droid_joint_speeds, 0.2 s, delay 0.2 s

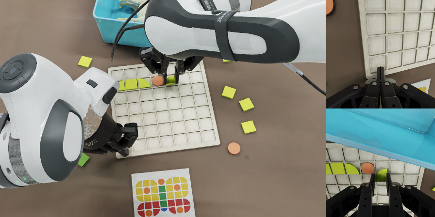R joints 12 36 30 -92 -11 118 36, 499 22 31, -15 3 -99, 18 -98 -6, 23. L joints -20 -8 -28 -156 -52 160 -7, 329 104 19, 7 -36 -93, 16 -92 36, 1. Camera -2 1 860, 46 3 -89, 7 -100 0

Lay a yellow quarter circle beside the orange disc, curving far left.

[0.00, 0.01, 0.00, 0.00, -0.01, 0.01, 0.00, 1.00, 0.00, 0.00, 0.00, 0.00, 0.00, 0.00, 0.00, 0.99]
